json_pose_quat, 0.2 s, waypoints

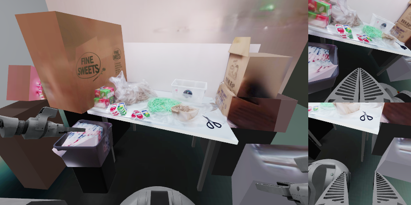R 53 -413 97, 60 5 -80, 9 -100 0, 78. L 312 435 136, 66 -49 -57, -37 -87 33, 0. Base. Camera -240 24 587, 90 2 -44, 2 -100 0
{"right": {"position": [0.053, -0.413, 0.097], "rotation": [0.012, -0.947, -0.043, -0.318], "gripper": 0.078}, "left": {"position": [0.312, 0.435, 0.136], "rotation": [0.233, 0.880, -0.103, 0.401], "gripper": 0.000}, "base": [0.000, 0.000, 0.000]}

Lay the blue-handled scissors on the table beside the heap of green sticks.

{"right": {"gripper": 0.080}, "left": {"rotation": [0.234, 0.880, -0.103, 0.401]}, "base": [0.010, 0.000, 0.002]}
